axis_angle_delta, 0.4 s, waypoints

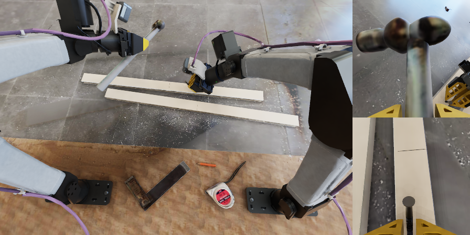R 390 -36 53, 11 68 -73, 99 -15 1, 6. L 455 127 195, 44 -80 -40, -70 -59 41, 22. Camera 54 -4 577, 35 3 -93, 4 -100 -2

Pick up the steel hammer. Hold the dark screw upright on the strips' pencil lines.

right position: 1.2 -6.3 3.3; rotation: -0.99 0.04 0.11 21.7; gripper: 0.0
left position: 5.6 1.4 -2.7; rotation: 0.82 -0.53 -0.21 19.6; gripper: 0.0
